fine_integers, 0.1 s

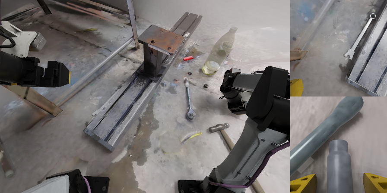R 360 -499 13, -16 -71 -68, -98 21 1, 49. L 273 276 322, 48 1 -88, 1 -100 -1, 94. Camera 57 -12 577, 53 3 -84, 3 -100 -1
35970,-49866,1303,15311,-18750,6495,4890,27330,27627,32164,-30338,-89,-7731,9437

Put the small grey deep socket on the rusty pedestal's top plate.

35903,-50348,1372,15203,-18695,6627,4599,27325,27621,32170,-30341,-90,-7732,9440
